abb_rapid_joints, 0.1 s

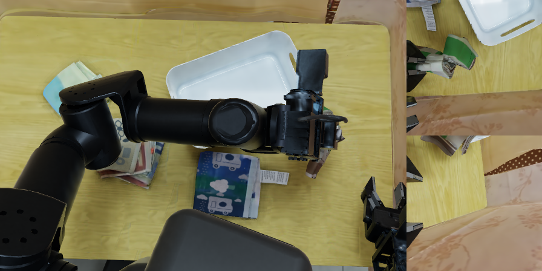R joints 43 -21 -13 -141 -24 42 1, 330 -286 186, 81 14 -58, 16 -99 -1, 51. L joints -41 13 -62 -109 130 2 90, 359 -119 277, 18 -35 -92, 22 -90 38, 9. Camera 149 39 1168, 15 6 -99, 36 -93 0
T_ROB_R: MoveAbsJ [43.2,-20.8,-13.2,-140.9,-23.7,42.2,1.4], vmax, fine, tool0;
T_ROB_R: g_MoveTo 50.8;
T_ROB_L: MoveAbsJ [-40.7,13.4,-62.2,-109.4,129.8,2.1,89.6], vmax, fine, tool0;
T_ROB_L: g_MoveTo 9.1;

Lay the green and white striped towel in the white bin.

T_ROB_R: g_MoveTo 50.3;
T_ROB_L: MoveAbsJ [-49.6,17.3,-64.9,-105.5,135.1,-4.6,89.9], vmax, fine, tool0;
T_ROB_L: g_MoveTo 0.0;
